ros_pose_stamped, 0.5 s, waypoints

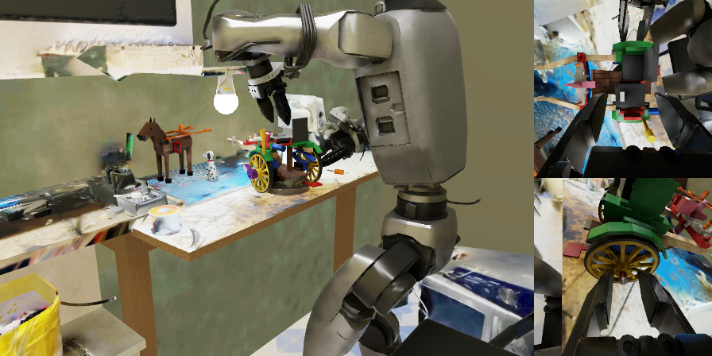R 204 -49 51, 38 83 -40, 92 -29 27, 28. L 239 43 154, -14 -36 -92, -96 28 4, 56. Camera -363 749 302, 64 -71 -29, -74 -67 0
right_pose: {position: {x: 0.2036, y: -0.0492, z: 0.0510}, orientation: {x: -0.628, y: -0.554, z: -0.498, w: 0.225}}
right_gripper: {position: 0.0275}
left_pose: {position: {x: 0.2386, y: 0.0433, z: 0.1542}, orientation: {x: 0.592, y: -0.782, z: 0.103, w: 0.167}}
left_gripper: {position: 0.0563}

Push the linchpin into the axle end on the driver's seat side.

right_pose: {position: {x: 0.1927, y: -0.0782, z: 0.0528}, orientation: {x: -0.625, y: -0.563, z: -0.493, w: 0.224}}
right_gripper: {position: 0.0282}
left_pose: {position: {x: 0.2385, y: 0.0434, z: 0.1542}, orientation: {x: 0.592, y: -0.782, z: 0.102, w: 0.167}}
left_gripper: {position: 0.0574}
